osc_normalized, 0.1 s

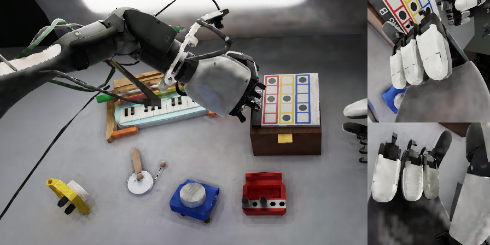R 487 -259 76, 67 74 0, 0 0 100, 24, tips 39 99 68, 42 49 74, 22 76 5, 36 77 -8, 48 76 -26. L 540 -60 109, 32 6 -94, -42 -88 -20, 33, tips 37 -96 65, 37 -36 68, 23 -70 6, 37 -68 -8, 51 -65 -21. Camera 6 -211 719, 56 29 -77, 20 -96 -22

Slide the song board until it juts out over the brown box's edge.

[0.000, 0.000, 0.000, 0.000, 0.000, 0.000, 0.34, 0.000, 0.000, 0.000, 0.000, 0.000, 0.000, 0.000, 0.000, 0.000, 0.000, 0.000, 0.000, 0.000, 0.000, 0.000, 0.000, -0.012, -0.011, 0.000, 0.000, 0.000, 0.18, 0.000, 0.000, 0.000, 0.000, 0.000, 0.000, 0.000, 0.000, 0.000, 0.000, 0.000, 0.000, 0.000, 0.000, 0.000]
